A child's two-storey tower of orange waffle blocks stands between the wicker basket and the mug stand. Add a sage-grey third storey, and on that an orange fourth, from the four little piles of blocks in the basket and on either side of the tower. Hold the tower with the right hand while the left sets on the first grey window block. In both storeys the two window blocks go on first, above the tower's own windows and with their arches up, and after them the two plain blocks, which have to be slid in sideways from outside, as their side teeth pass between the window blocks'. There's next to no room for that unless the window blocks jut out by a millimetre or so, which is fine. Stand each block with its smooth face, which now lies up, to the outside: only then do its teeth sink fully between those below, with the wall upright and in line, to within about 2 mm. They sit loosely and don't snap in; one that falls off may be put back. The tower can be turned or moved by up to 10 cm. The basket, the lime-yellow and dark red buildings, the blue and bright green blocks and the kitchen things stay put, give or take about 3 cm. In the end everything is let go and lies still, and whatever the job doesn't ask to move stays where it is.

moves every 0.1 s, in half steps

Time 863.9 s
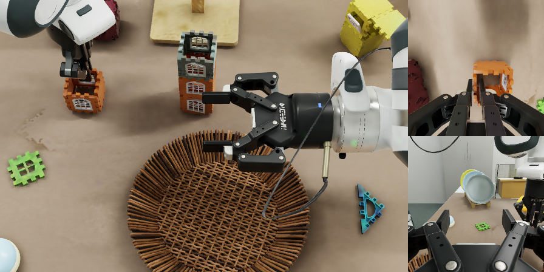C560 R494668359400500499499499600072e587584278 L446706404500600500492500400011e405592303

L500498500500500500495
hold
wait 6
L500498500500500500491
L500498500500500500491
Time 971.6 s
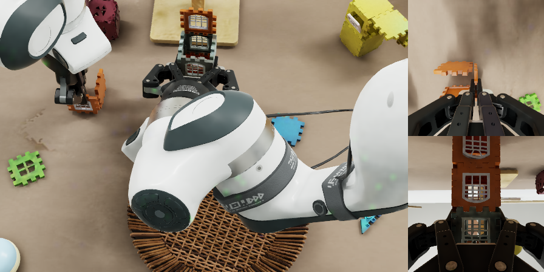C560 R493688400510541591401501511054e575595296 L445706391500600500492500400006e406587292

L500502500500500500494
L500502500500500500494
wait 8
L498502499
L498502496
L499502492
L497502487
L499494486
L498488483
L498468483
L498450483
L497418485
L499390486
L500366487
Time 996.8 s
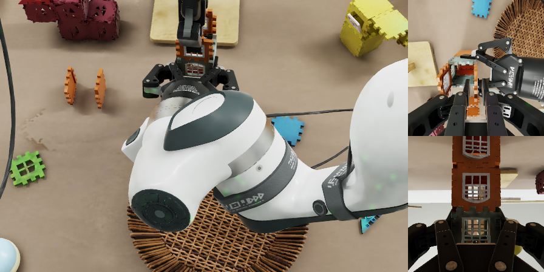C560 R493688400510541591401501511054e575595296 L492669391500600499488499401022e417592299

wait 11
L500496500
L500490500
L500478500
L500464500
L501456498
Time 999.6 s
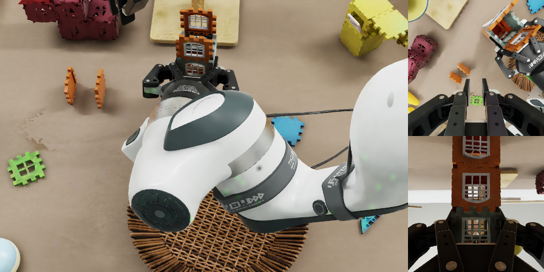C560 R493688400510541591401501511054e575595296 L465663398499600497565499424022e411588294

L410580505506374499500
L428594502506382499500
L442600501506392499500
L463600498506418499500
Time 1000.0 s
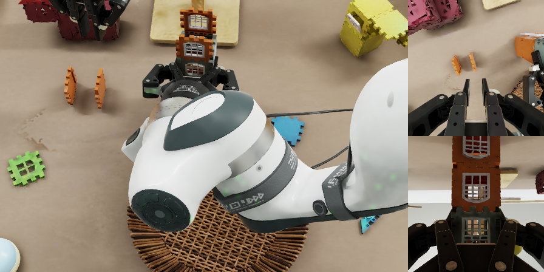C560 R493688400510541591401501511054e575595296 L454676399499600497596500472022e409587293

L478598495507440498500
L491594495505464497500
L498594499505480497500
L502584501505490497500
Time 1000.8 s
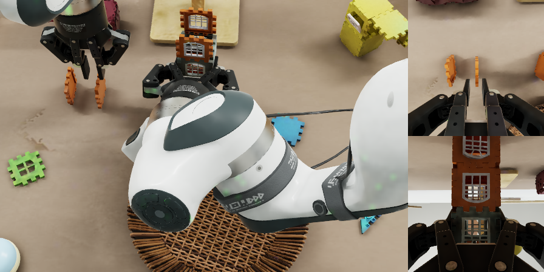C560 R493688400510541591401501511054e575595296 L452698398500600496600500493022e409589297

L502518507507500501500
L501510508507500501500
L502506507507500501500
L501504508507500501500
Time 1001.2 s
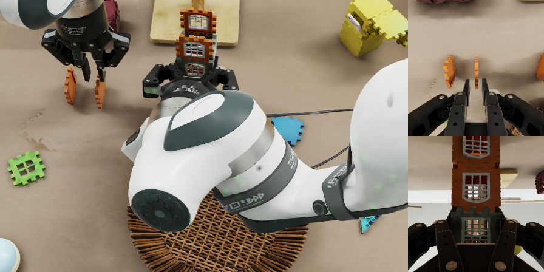C560 R493688400510541591401501511054e575595296 L452699398500600497600500493022e409589297

L502504507507500501500
L501504506507502501500
hold
hold
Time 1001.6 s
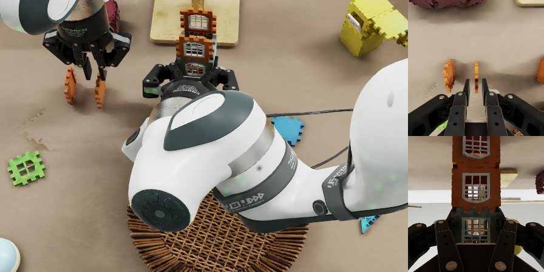C560 R493688400510541591401501511054e575595296 L452700399500600500600500492022e409589297

L500498497
L498496496
L498494496
L498494496
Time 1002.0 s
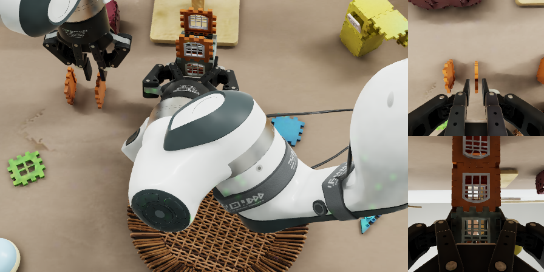C560 R493688400510541591401501511054e575595296 L452700399500600500600500492022e409589297

L500496497
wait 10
L500506500
L500510500
L500518500
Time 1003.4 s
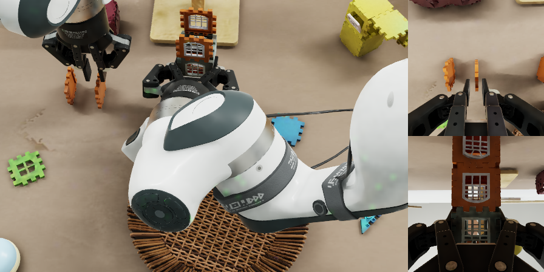C560 R493688400510541591401501511054e575595296 L452700398500600500600500492022e409589296

L500524503
L502522504
L501524506
L501526508
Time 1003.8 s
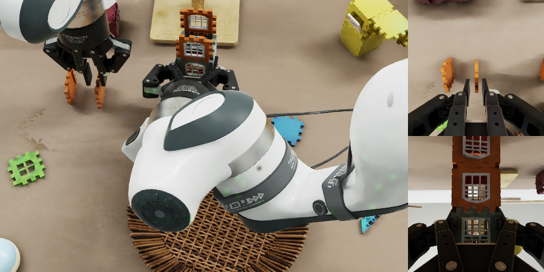C560 R493688400510541591401501511054e575595296 L452702398500600500600500492022e409589297

L501524508
L501522508
L499522507
L499518507
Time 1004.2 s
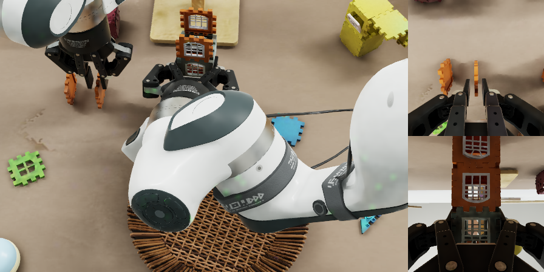C560 R493688400510541591401501511054e575595296 L452705398500600500600500492022e409590298

L499516507
L499512507
L498510509
L498508509
L498508509
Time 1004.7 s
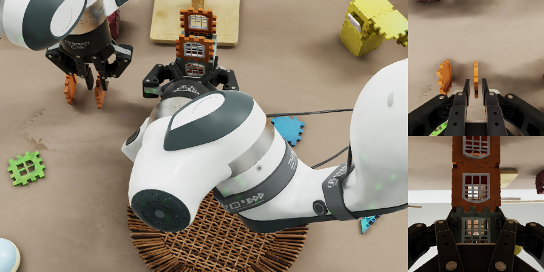C560 R493688400510541591401501511054e575595296 L452705398500600500600500492022e409590298

L499508507
L499506507
L499504504
L499500504
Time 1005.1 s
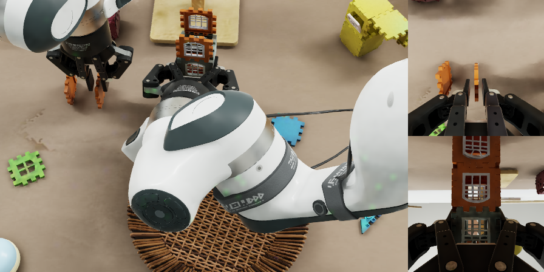C560 R493688400510541591401501511054e575595296 L452707398500600500600500492022e409590299

L499498504
L500496503
L500496503
hold
hold
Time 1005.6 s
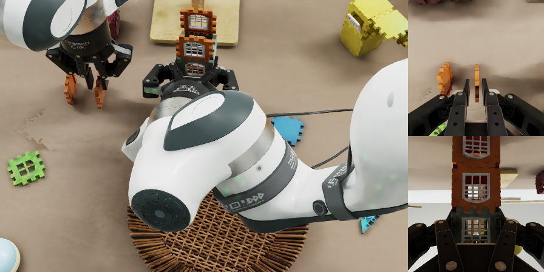C560 R493688400510541591401501511054e575595296 L452706399500600500600500492022e409590299

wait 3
L501500498497500500491
L501500498497500500491
L501500498497500500492
hold
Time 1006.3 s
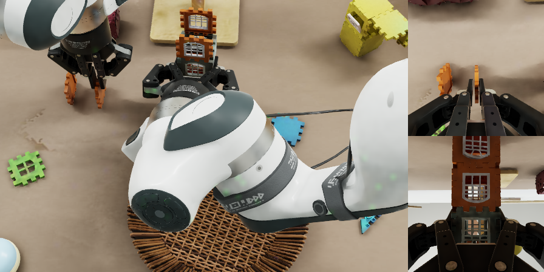C560 R493688400510541591401501511054e575595296 L452706399500600500600500492013e409590299

L499500494
L501498496
L500498497
hold
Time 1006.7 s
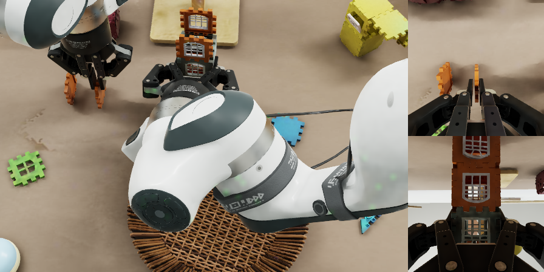C560 R493688400510541591401501511054e575595296 L452706399500600499600500492013e409591299

hold
hold
L501500498500500500495
L501500498500500500495
L501500498500500500495
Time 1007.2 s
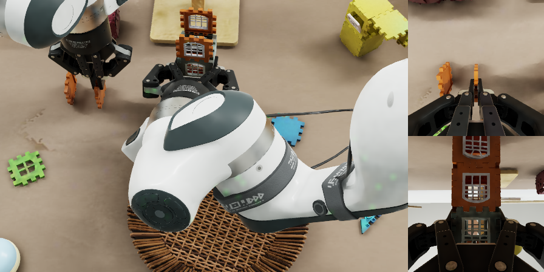C560 R493688400510541591401501511054e575595296 L452706399500600499600500492008e409591299

hold
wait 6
L500500500500500500492
L500500500500500500492
L498500499500500500493
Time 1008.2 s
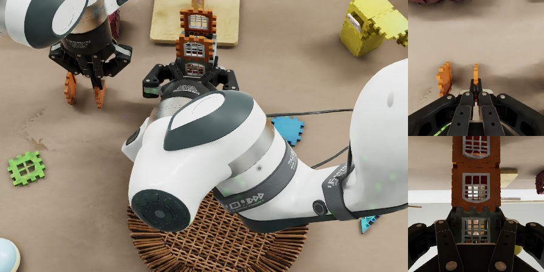C560 R493688400510541591401501511054e575595296 L452706399500600499600500492006e409591299

L498500499500500500494
L500500500500500500494
L500500500500500500494
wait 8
L500492500
L500484500
L500460500
L500438500
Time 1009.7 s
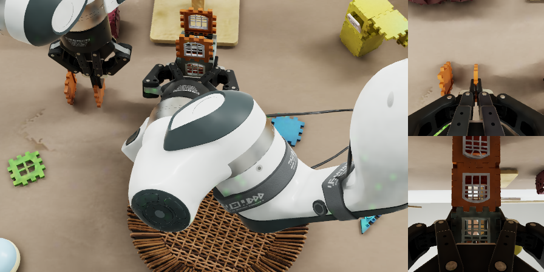C560 R493688400510541591401501511054e575595296 L452705399499600499600501492006e409590299

L501402498
L501376496
L502352494
L502340494
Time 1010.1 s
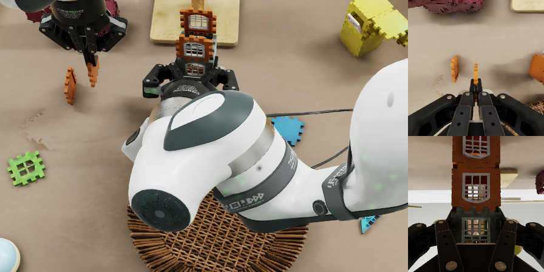C560 R493688400510541591401501511054e575595296 L451688399499600499600501494006e408588294

L505334494
L508334496
L528350497
L548364498500506500494
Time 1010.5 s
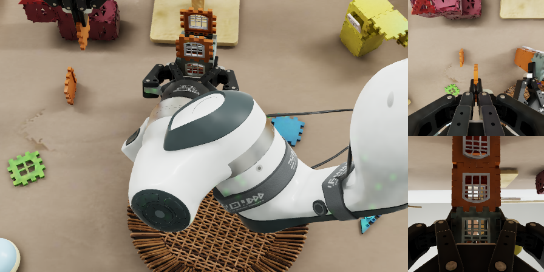C560 R493688400510541591401501511054e575595296 L453663398498600500600502494006e409585288

L581402500500508503494
L607432500499506504494
L624468504499504507494
L630492512499504510494
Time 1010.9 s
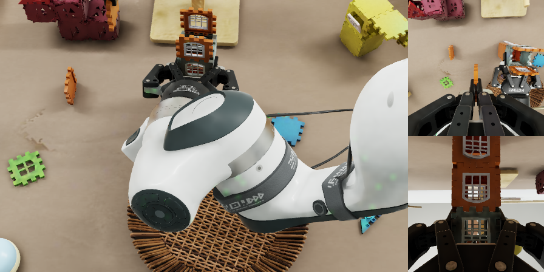C560 R493688400510541591401501511054e575595296 L467651395496600500599504490006e412587290

L634506518501504511494
L634508521501504511494
L631506521501502508494
L630502522
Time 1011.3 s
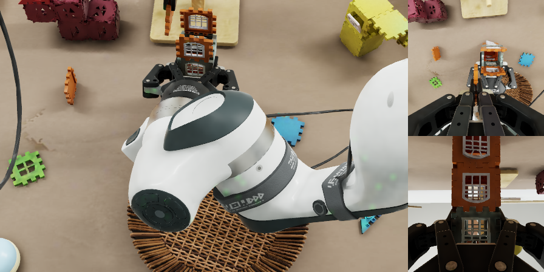C560 R493688400510541591401501511054e575595296 L487652394491600500599509487006e421593299

L617502525
L604502525
L583504525
L566504524
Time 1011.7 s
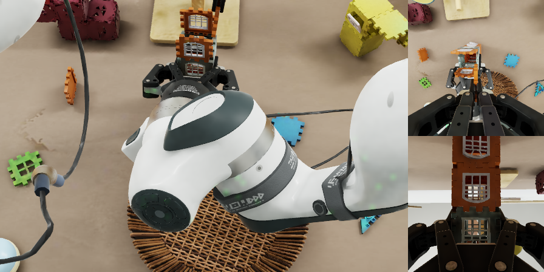C560 R493688400510541591401501511054e575595296 L502652393489599500599511487006e430601305

L542514525
L526522525
L512542523
L505554519
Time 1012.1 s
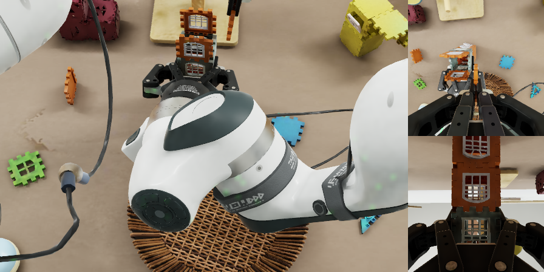C560 R493688400510541591401501511054e575595296 L506656394489599499599510487006e433605308

L503564518
L503568518
L497562516
L493554515
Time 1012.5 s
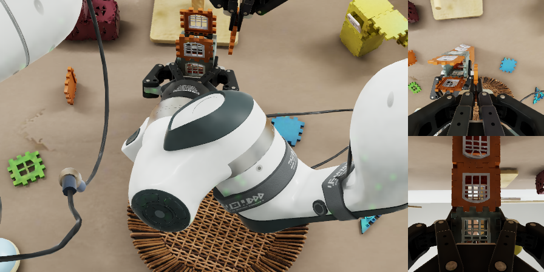C560 R493688400510541591401501511054e575595296 L507665395489599498599511487006e433606309

L488540514
L484528513
L481514510
L480506509
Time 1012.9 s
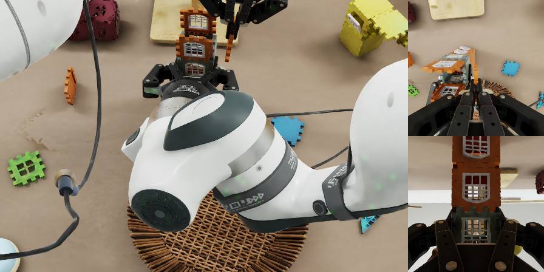C560 R493688400510541591401501511054e575595296 L506670396489599498599511488006e432605309

L481500507
L484498507
L489500507
L492500506
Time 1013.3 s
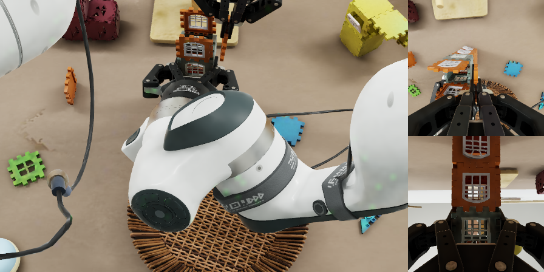C560 R493688400510541591401501511054e575595296 L504669396488599499599511488006e431604308

L495502506
L496502507
L496502507
L496500505
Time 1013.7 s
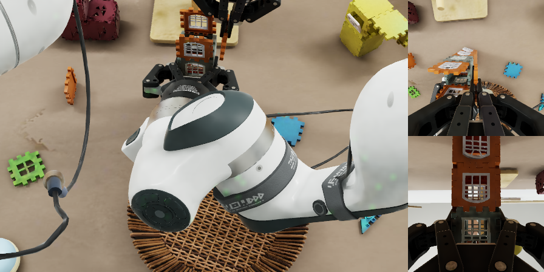C560 R493688400510541591401501511054e575595296 L504670397490599500599510488006e430603308

hold
hold
hold
hold
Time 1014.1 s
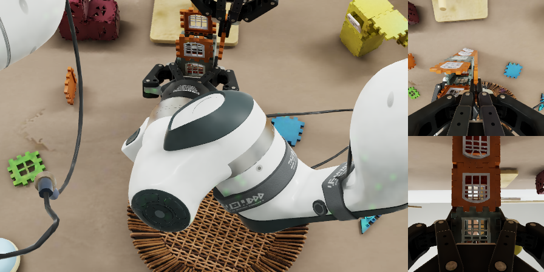C560 R493688400510541591401501511054e575595296 L503669396490600501599510488006e429602307

hold
hold
hold
hold
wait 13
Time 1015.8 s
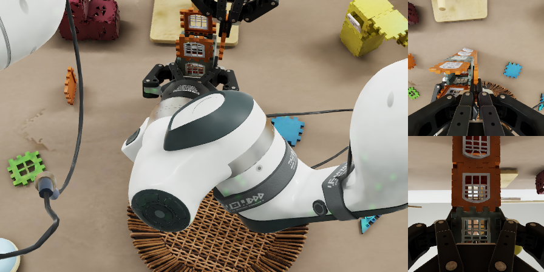C560 R493688400510541591401501511054e575595296 L503669396491600501599509488006e429602307

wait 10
L497500497
L497500497
L494500498
L494500498
L493500496
L491500498
L491500498
L491500498
L491500498
L493500496
L493498496
L494498495
L494498495
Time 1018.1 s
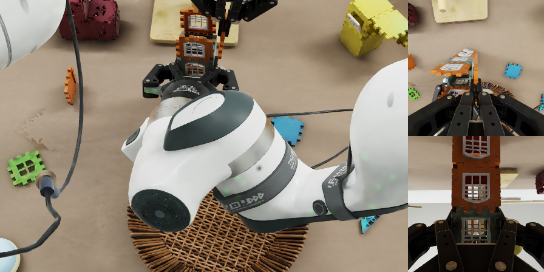C560 R493688400510541591401501511054e575595296 L503670397490600501599510488006e429602308

L494498495
L497498495
L498498496
hold
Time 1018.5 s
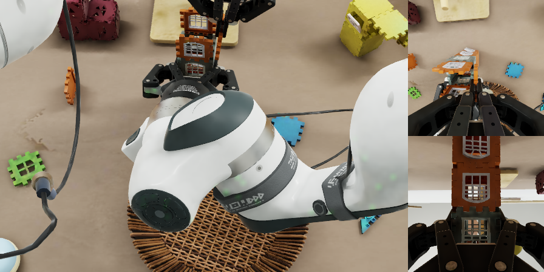C560 R493688400510541591401501511054e575595296 L502669396490599500599510488006e429602307

hold
hold
L504502501
L504502501
L505500504
L505500504
L505500504
L505500504
L505500504
L505500504
L505500504
L503500503
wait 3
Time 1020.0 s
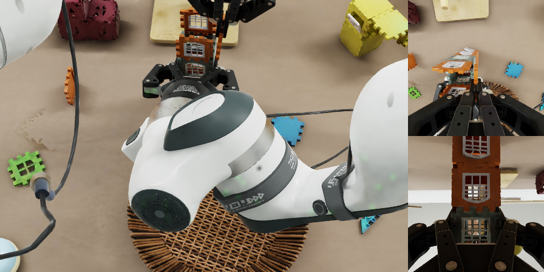C560 R493688400510541591401501511054e575595296 L502669396490600500599510488006e428602307

hold
hold
hold
hold
hold
hold
hold
hold
hold
L499502502
hold
hold
hold
hold
hold
hold
hold
hold
hold
hold
hold
L497500500
hold
L494500501
L496500499
L496500499
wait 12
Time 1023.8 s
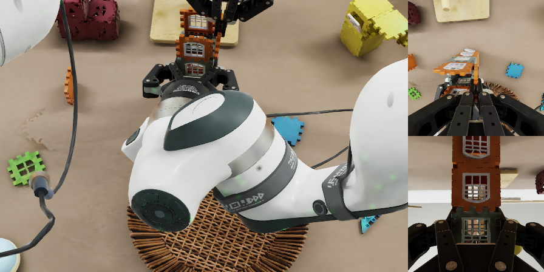C560 R493688400510541591401501511054e575595296 L502670397491600500599509488006e428602307

hold
hold
hold
hold
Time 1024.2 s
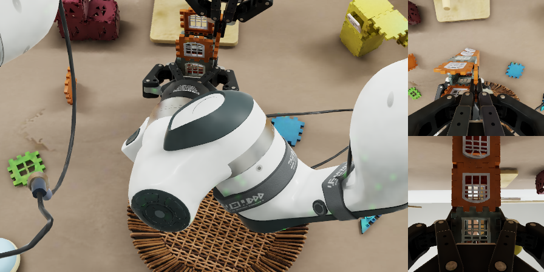C560 R493688400510541591401501511054e575595296 L501670397491600501599509488006e428601307

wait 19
L499500502
L497500500500500497494
hold
hold
hold
hold
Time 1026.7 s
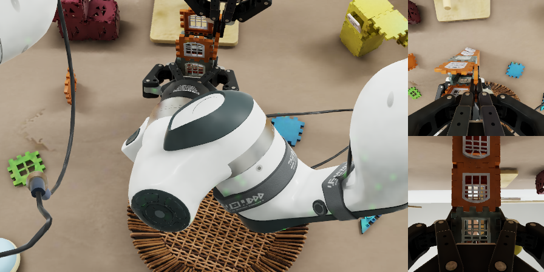C560 R493688400510541591401501511054e575595296 L501670397491600500599509488006e428601307

hold
hold
hold
hold
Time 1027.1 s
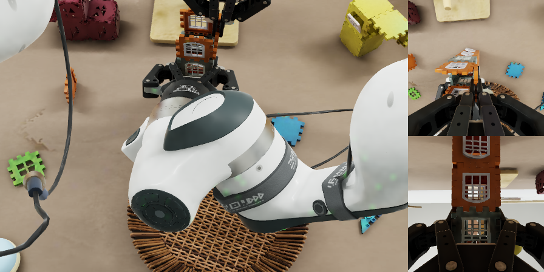C560 R493688400510541591401501511054e575595296 L501669397492600500599508488006e427601307

hold
hold
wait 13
L499500502500500497494
hold
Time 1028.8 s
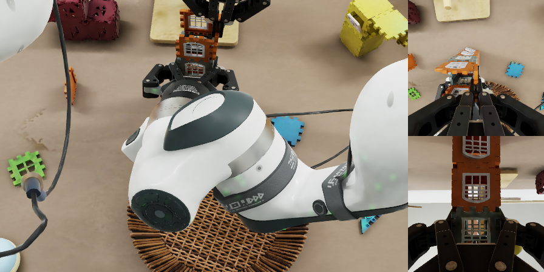C560 R493688400510541591401501511054e575595296 L501669397492600500599508488006e427600306

L497500500499500494494
L494500501499500494494
L496500499
L496500499
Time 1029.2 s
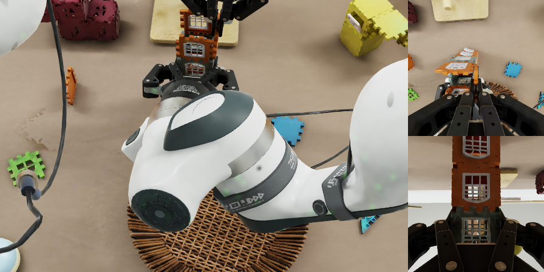C560 R493688400510541591401501511054e575595296 L501669397495600500599505488006e426600306

L497500497
hold
hold
hold
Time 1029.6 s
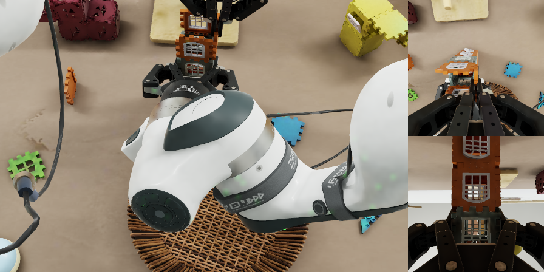C560 R493688400510541591401501511054e575595296 L500669397495600500599505488006e426599306

hold
hold
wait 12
L499500502498500499494
L497500500500500497494
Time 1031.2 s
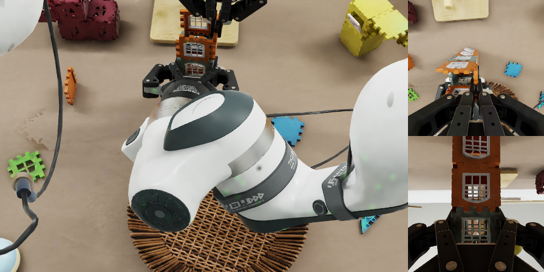C560 R493688400510541591401501511054e575595296 L500669397495600500599505488006e425599306

L497500500499500494494
L497500500
hold
hold
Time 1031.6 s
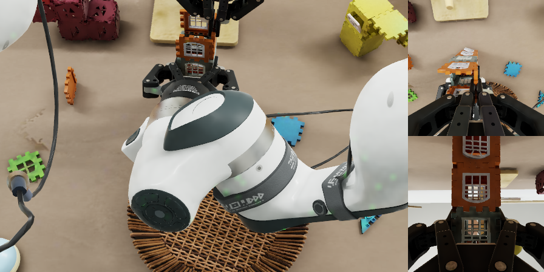C560 R493688400510541591401501511054e575595296 L500669397497600499599503488006e425599305

hold
hold
hold
hold
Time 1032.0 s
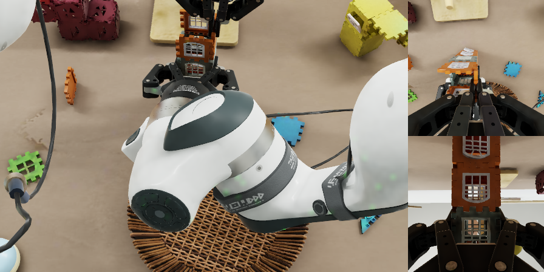C560 R493688400510541591401501511054e575595296 L500669397497600500599503488006e424598305

hold
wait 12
L499500502500500497494
L499502502499500494494
hold
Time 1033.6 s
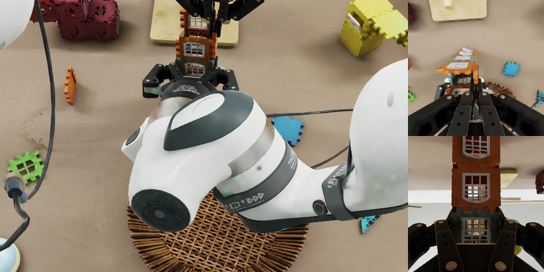C560 R493688400510541591401501511054e575595296 L500669397499600499599501488006e424598305

L496502502
L494500501
L494500501
L494500501
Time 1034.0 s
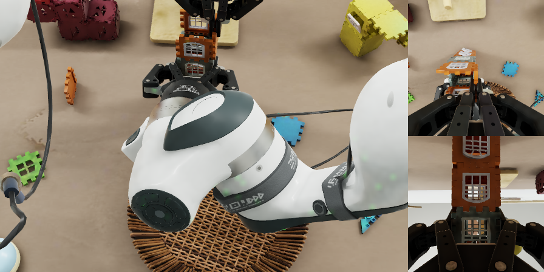C560 R493688400510541591401501511054e575595296 L500669397500600499599500488006e423598305

L494500501
L494502501
L497502500
hold
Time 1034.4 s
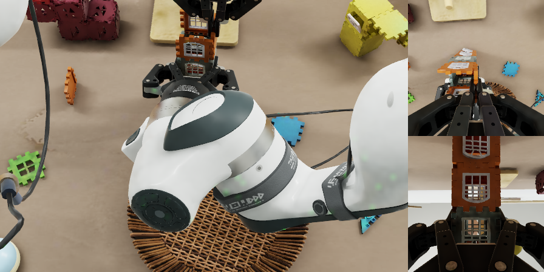C560 R493688400510541591401501511054e575595296 L500669397500600500599500488006e423597304

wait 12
L499500502
hold
hold
hold
hold
hold
hold
hold
hold
hold
hold
L499500502499500502514
L500500500499500502505
L500500500499500502516
